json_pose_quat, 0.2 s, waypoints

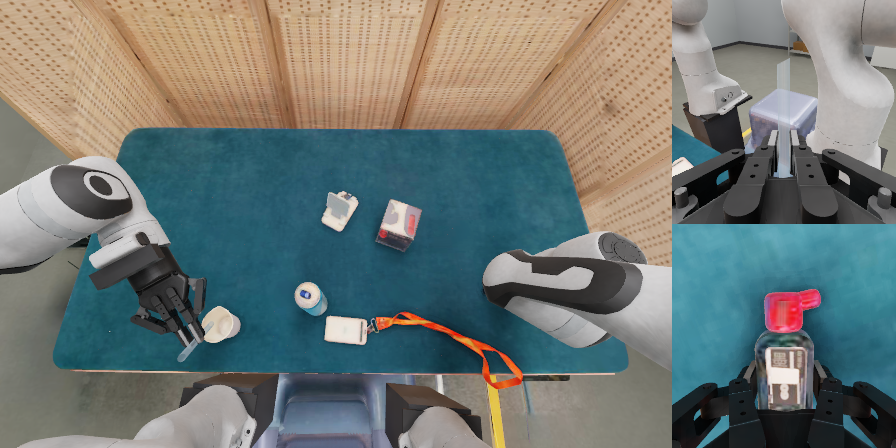R 346 -409 26, 0 0 -100, -98 20 0, 44. L 179 245 227, -75 -56 -35, -60 80 0, 10. Camera 196 -7 761, 36 4 -93, 9 -100 -1
{"right": {"position": [0.346, -0.409, 0.026], "rotation": [0.000, -0.632, 0.775, -0.001], "gripper": 0.044}, "left": {"position": [0.179, 0.245, 0.227], "rotation": [0.540, 0.260, -0.781, 0.179], "gripper": 0.010}}

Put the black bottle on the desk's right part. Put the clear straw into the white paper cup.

{"right": {"position": [0.344, -0.408, 0.026], "rotation": [0.000, -0.632, 0.775, 0.000], "gripper": 0.004}, "left": {"position": [0.181, 0.246, 0.204], "rotation": [0.539, 0.258, -0.782, 0.177], "gripper": 0.000}}
